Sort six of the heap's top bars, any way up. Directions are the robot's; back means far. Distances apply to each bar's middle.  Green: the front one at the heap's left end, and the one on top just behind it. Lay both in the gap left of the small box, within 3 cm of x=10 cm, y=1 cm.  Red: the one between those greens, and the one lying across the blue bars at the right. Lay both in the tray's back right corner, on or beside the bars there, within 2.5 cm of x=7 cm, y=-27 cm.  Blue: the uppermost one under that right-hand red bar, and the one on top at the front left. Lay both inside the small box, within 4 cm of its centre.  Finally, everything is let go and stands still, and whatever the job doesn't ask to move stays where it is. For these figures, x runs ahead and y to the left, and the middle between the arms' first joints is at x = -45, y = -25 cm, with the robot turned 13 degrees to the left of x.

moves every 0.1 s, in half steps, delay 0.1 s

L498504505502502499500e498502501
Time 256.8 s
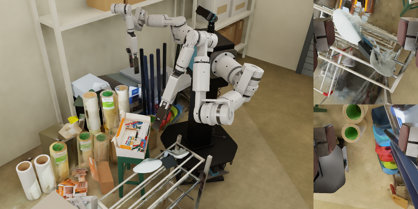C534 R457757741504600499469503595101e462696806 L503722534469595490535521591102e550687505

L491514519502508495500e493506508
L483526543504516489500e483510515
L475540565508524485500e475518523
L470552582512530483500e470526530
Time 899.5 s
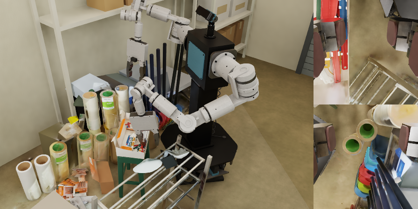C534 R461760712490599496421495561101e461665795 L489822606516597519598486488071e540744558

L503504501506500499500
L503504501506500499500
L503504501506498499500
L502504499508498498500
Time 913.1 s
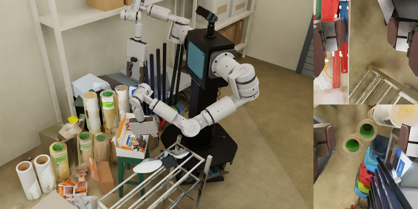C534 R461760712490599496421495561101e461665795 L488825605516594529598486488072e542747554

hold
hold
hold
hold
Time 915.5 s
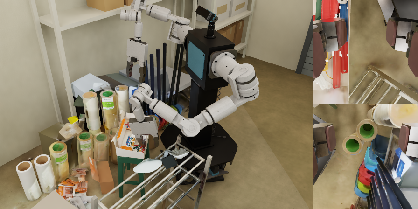C534 R461760712490599496421495561101e461665795 L488825605516594529598486488070e542747554

hold
hold
hold
hold
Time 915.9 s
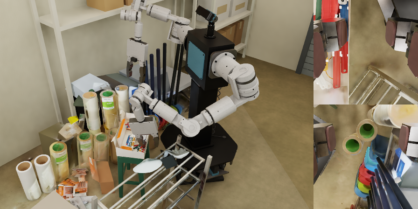C534 R461760712490599496421495561101e461665795 L488825605516594529598486488071e542747554

hold
hold
hold
hold
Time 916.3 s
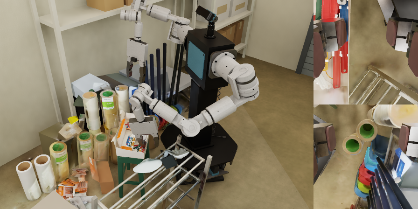C534 R461760712490599496421495561101e461665795 L488825605516594529598486488072e542747554

hold
hold
hold
hold
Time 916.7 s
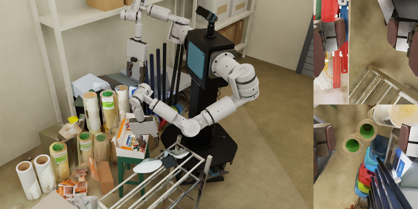C534 R461760712490599496421495561101e461665795 L488825605516594529598486488073e542747554

hold
hold
hold
hold
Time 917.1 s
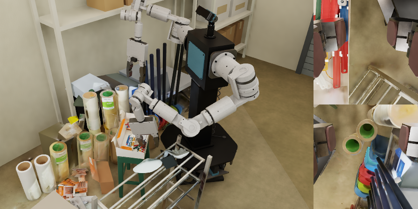C534 R461760712490599496421495561101e461665795 L488825605516594529598486488071e542747554

hold
L500502500
L500502500
L499502498
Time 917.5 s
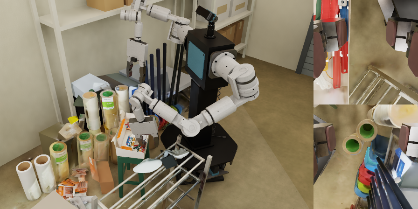C534 R461760712490599496421495561101e461665795 L488825605516594529598486488070e542747554

L497502499
hold
hold
hold
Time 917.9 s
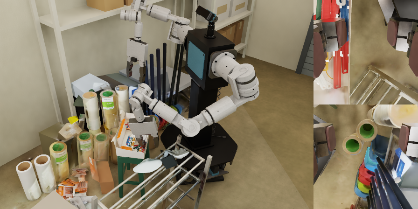C534 R461760712490599496421495561101e461665795 L488825605516594529598486488072e542747554

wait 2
L502500499
L501500497
L501500497
L500500496
L500500496
L501500497
L501500497
L501500497
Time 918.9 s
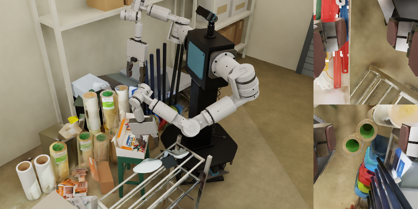C534 R461760712490599496421495561101e461665795 L488825605516594529598487488072e542747553

hold
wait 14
L502500499
hold
L502500499
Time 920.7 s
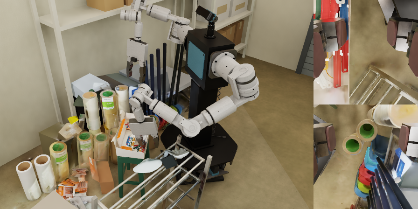C534 R461760712490599496421495561101e461665795 L488825605516594529598487488072e543747553

hold
L503500501
hold
hold
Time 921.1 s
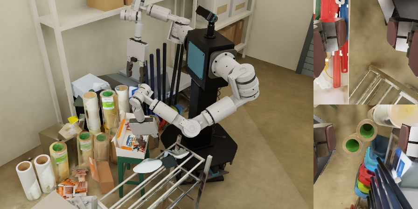C534 R461760712490599496421495561101e461665795 L488825605516594529598487488072e543747553

hold
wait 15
L498492501
L496484502
L491470504
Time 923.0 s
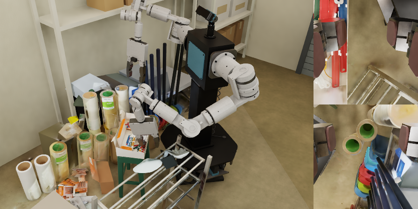C534 R461760712490599496421495561101e461665795 L489825605516594529598487488072e543747553

L488458503
L492472502
L496492502
hold
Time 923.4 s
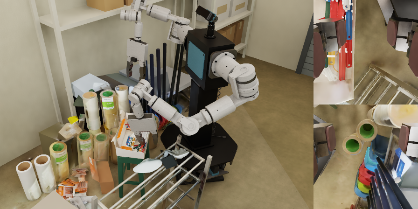C534 R461760712490599496421495561101e461665795 L487819605516594529598487488072e540743553

hold
L491486509e490486502
L470450525e463450506
L451406541498502501500e438406514
L438376547e428372521
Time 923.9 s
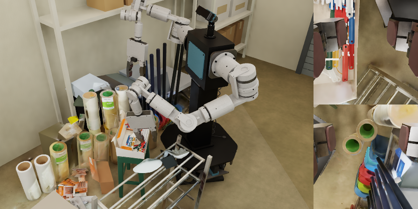C534 R461760712490599496421495561101e461665795 L484812609517594529598486488072e536736554

L439368544495500503500e435362526
L451384532493496503500e451376527
L467422520495496503500e474416519
L486468507e489464510
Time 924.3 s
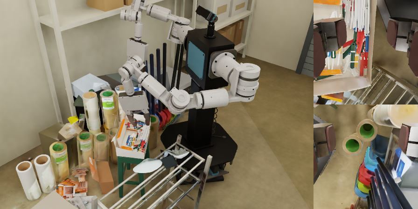C534 R461760712490599496421495561101e461665795 L473788617516595526599487490072e524713559

L496494500
hold
hold
hold
L500500500493458490531
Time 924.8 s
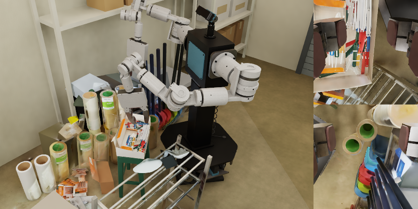C534 R461760712490599496421495561101e461665795 L472785618515595526599487490072e523710560

L500500500485416478531
L501500502486406475511
L501500502486406475500
L503500501485406476500
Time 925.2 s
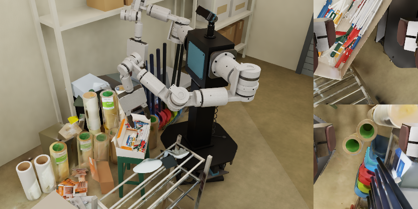C534 R461760712490599496421495561101e461665795 L472786618515596526584474548102e523711562

L502500504485406476500
L502500504485406476500
L501500502486406475500e500504504
L501500502493448486500e501498497
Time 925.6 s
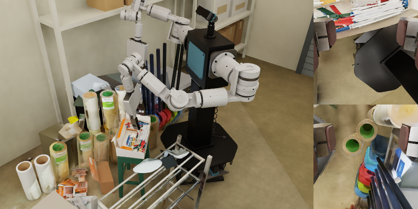C534 R461760712490599496421495561101e461665795 L472785618515596525524472593102e524714564

L500500500498490496500
hold
hold
hold
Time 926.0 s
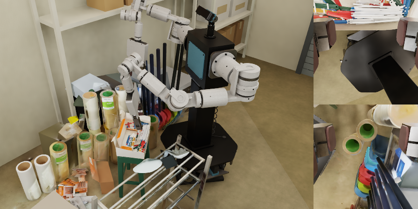C534 R461760712490599496421495561101e461665795 L473785618516596525509473596102e524714564

L498504501499500503500e501504497
L491510504497498508500e506514489
L486516509495496513500e510524478
L489524514494496516500e513532472
L497528521497498517500e518538467
